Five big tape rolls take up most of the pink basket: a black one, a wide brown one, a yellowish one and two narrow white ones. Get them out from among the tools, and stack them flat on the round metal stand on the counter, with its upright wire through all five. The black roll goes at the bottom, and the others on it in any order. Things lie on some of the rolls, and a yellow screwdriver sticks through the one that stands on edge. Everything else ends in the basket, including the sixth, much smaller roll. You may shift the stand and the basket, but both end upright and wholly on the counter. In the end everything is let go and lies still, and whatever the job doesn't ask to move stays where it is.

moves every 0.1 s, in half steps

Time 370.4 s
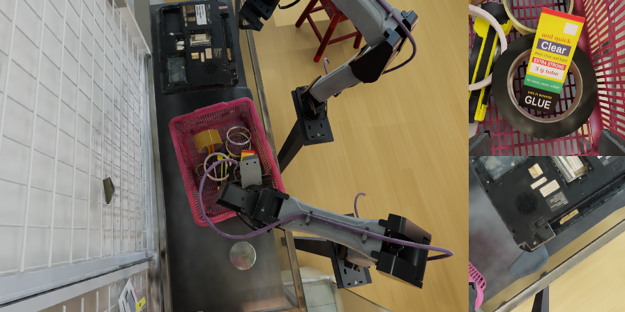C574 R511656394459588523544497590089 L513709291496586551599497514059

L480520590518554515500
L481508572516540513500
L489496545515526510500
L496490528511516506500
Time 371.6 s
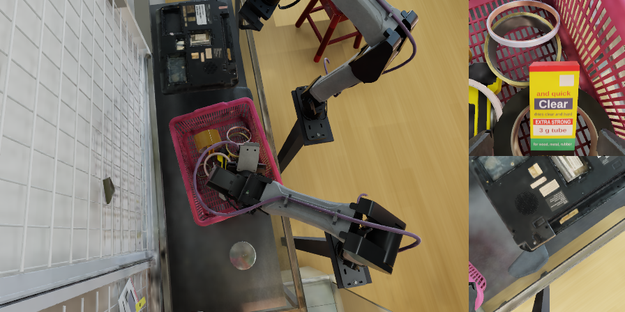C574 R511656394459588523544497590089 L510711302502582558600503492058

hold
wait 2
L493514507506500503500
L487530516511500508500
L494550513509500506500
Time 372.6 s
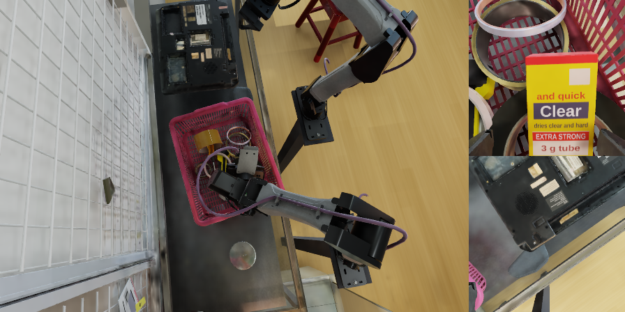C574 R511656394459588523544497590089 L509722304501579561599506491058

L513542496499500494500
L515534494497498493500
L516532490495498493500
L516532486493498493500
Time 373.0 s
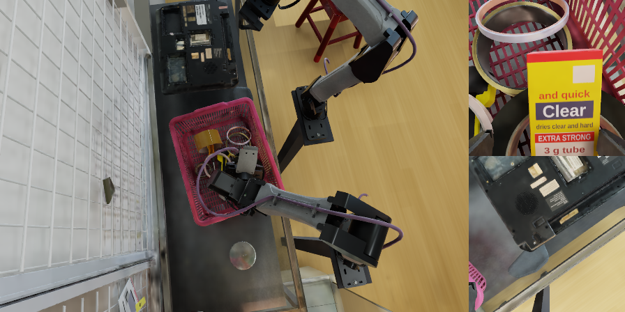C574 R511656394459588523544497590089 L509722305501577564599507490058

L516532486491498493500
L517532484491496493500
L517532484491496493500
L517532484491496493500
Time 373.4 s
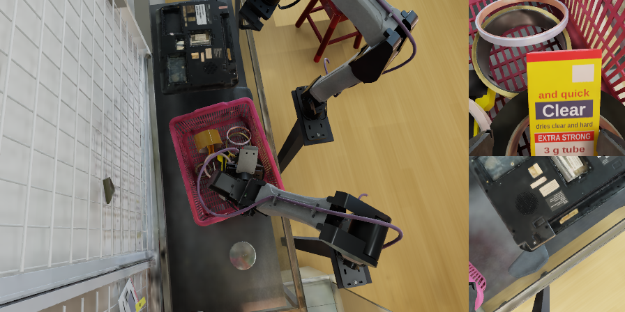C574 R511656394459588523544497590089 L509723306501576565599508490058

L517530482489498492500
L515530482487498492500
L515530480487496492500
L515530480487496492500
L515530482487496492500
L515530482487498492500
L515528482487498492500
L515528482487498492500
L515528482487498492500
L510510487487496492500
L507492493487498492500
L507484497488496496500
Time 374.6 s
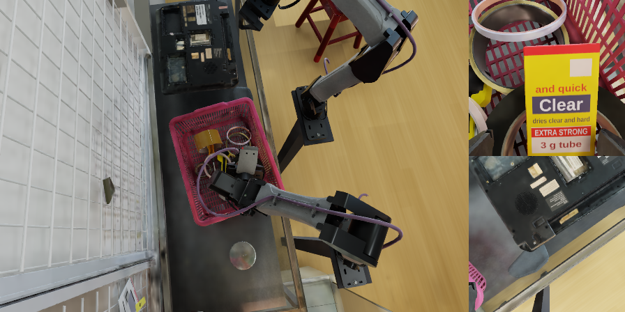C574 R511656394459588523544497590089 L510723305502578562599505491058

L510478502490494498500
L503470509497494504508
L500466510501494504508
L496464510505496507505
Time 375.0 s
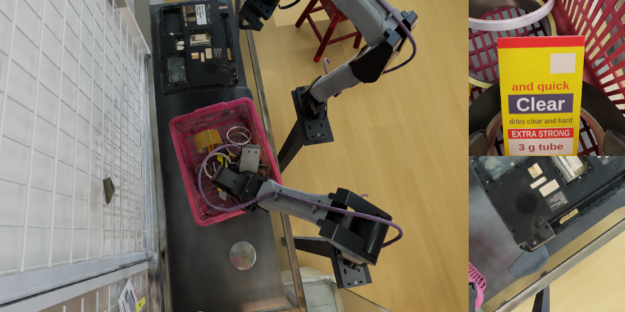C574 R511656394459588523544497590089 L513725305504582558600502492065

L493460507507496507500
L491458509507498509500
L489456508509498509500
L486456510509498509500
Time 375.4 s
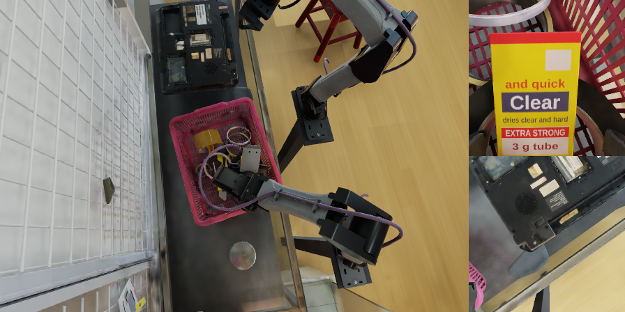C574 R511656394459588523544497590089 L513726305504582557600501492065

L488456510509498509500
L489460508507498509500
L493474507505500505500
L495488505
